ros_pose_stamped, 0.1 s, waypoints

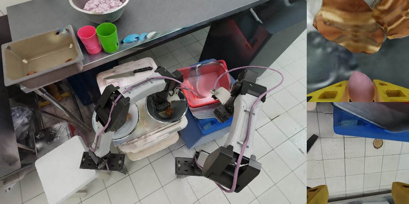R 211 -330 182, 15 -13 -98, 56 -80 19, 60. L 268 -30 85, -5 9 -100, -91 -42 1, 22. Camera -100 -28 840, 46 3 -88, 6 -100 0
right_pose: {position: {x: 0.2111, y: -0.3304, z: 0.1816}, orientation: {x: 0.948, y: 0.301, z: 0.051, w: 0.085}}
right_gripper: {position: 0.0603}
left_pose: {position: {x: 0.2679, y: -0.0305, z: 0.0845}, orientation: {x: -0.842, y: 0.537, z: 0.043, w: 0.024}}
left_gripper: {position: 0.0220}

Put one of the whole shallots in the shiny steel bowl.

right_pose: {position: {x: 0.2109, y: -0.3303, z: 0.1815}, orientation: {x: 0.948, y: 0.304, z: 0.052, w: 0.084}}
right_gripper: {position: 0.0598}
left_pose: {position: {x: 0.2680, y: -0.0327, z: 0.0538}, orientation: {x: -0.841, y: 0.536, z: 0.066, w: 0.038}}
left_gripper: {position: 0.0000}
